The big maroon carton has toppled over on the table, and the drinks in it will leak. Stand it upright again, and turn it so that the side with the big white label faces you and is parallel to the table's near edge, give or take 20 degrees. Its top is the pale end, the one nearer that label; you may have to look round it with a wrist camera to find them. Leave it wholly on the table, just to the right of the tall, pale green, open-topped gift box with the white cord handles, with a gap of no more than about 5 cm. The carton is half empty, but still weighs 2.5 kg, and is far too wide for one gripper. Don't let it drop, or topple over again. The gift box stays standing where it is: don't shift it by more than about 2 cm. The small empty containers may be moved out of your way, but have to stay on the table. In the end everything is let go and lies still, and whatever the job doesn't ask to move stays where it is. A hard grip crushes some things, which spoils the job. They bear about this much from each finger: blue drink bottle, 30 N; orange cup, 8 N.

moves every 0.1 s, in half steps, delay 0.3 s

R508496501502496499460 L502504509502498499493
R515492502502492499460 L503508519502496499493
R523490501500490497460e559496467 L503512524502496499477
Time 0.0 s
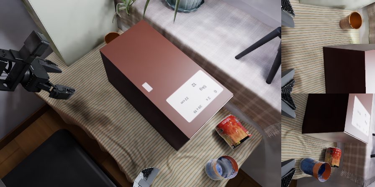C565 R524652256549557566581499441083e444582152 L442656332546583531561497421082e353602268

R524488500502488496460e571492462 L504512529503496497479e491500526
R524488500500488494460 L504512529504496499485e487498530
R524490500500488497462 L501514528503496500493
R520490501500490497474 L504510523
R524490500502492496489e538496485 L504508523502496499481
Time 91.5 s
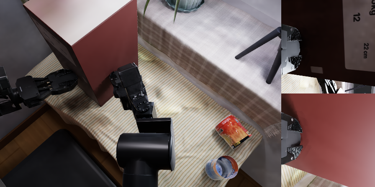C565 R481653340463545581591498542000e497613203 L446650333584523549551499414000e332584275

R480498507 L499492514
R480498507 L499492514502496499500
R480498507 L499494514
R480498510e511496509 L499494514500496500500
R481498509e514496509 L499494514
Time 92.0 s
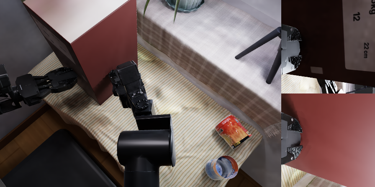C565 R480653341463545581591498542000e499612205 L445650335583524550552500414000e332584275

R480498507 L501492513
R480498507 L501494513
R481498506 L501494510
R483498502 L501494507
R484498500 L502494506
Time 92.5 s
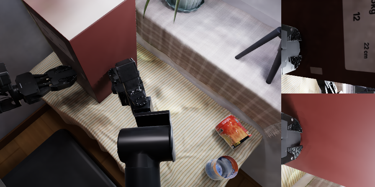C565 R480653343463545581591498542000e501612206 L445650337582525552553500415000e332583275

R484498500 L502494506
R484498500 L502494506
R484498500 L502494506
R484498500 L502494506
R484498500 L501494504
R484498500 L503494503
R484498500 L503494503
R484498500 L503494503
R484498500 L503494503
R484498500 L501494502
R484498500 L501494502
R484498500 L501494502
R484498500 L501496502
R484498500 L501496502
R484498500 L501494502
R490498495 L497494497500498500500
R496496490500496503500 L492494491
R504496483500492503540 L487494485498500501540
R514496480501492502540 L482498479497500503540
R518498481500494500540 L480506475495500504540
R524500482500494500540 L480508475497500505540
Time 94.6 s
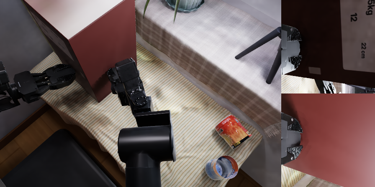C565 R479652342460545580589499545006e502611206 L444648337582524552554500416007e331582275

R522496483500494500540 L482502476497500505540
R528500483499496498535 L483502478497500505534
R518500490500498500522 L487506482495502504521
R516492494500494500510 L488500484495502504510
R516486491500490500500 L488490484495500507500
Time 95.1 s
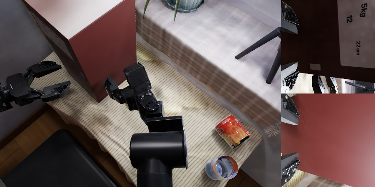C565 R483651337454544577586500551072e506609203 L440647334581527553555500416072e328577273

R523484496502492499500 L490490485495500507500
R520482496500492500500 L490488485497502505500
R517480495500490500500 L488488486495500507500
R520480498500492500500 L490488485494500505500
R517484498500492500500 L491490487495500504500
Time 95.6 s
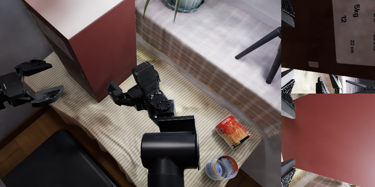C565 R485647336448542574582501558083e510607204 L438643332580530552554500416083e325572273

R516484497500494500500 L489494488497500505500
R514492498 L494502490
R510500499 L495508491
R504504499 L495510491
R504504499 L496510493
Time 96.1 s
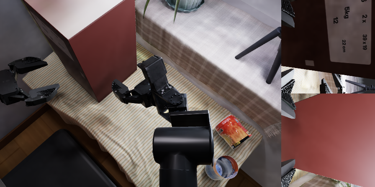C565 R487642335443541571578500563083e513606205 L437638331579533552554500416083e323567273

R504504499 L496510493
R504504499 L496508493
L495506494
L497504497
hold
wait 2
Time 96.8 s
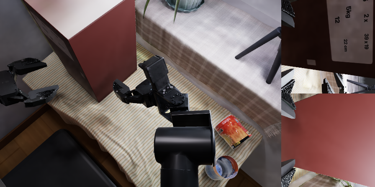C565 R488642335443542571578501563083e514605205 L437639330579534551554500416083e323566273

hold
hold
hold
hold
hold
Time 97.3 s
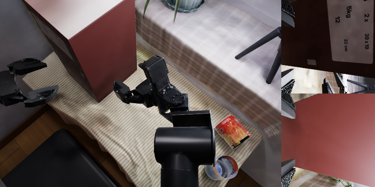C565 R488642335443542571578501563083e514605205 L436639330579534551554500416083e323566273

hold
hold
hold
hold
hold
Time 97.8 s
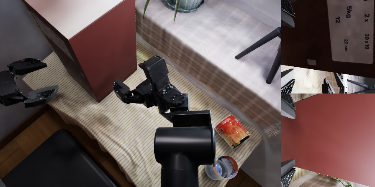C565 R488642335443542571578501563083e514605205 L436640330579534551554500416083e323566273

done
